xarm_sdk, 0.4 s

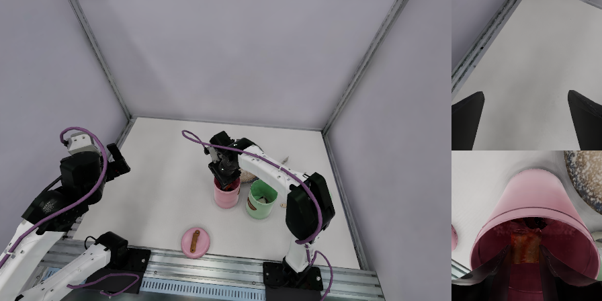R 278 -46 136, 20 24 -95, 69 -72 -4, 29. L 226 337 297, 85 41 -32, 45 -89 7, 89. Camera -113 -68 834, 62 4 -78, 9 -100 2
right.set_servo_cartesian([277.7, -46.0, 136.4, -177.6, -18.2, 43.3])
right.set_gripper_position(278)
left.set_servo_cartesian([225.5, 337.2, 297.1, 167.0, -70.7, 39.3])
left.set_gripper_position(850)

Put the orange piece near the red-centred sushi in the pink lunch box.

right.set_servo_cartesian([286.6, -50.1, 115.0, -179.8, -17.2, 41.9])
right.set_gripper_position(0)
left.set_servo_cartesian([225.5, 337.3, 297.4, 166.9, -70.7, 39.4])
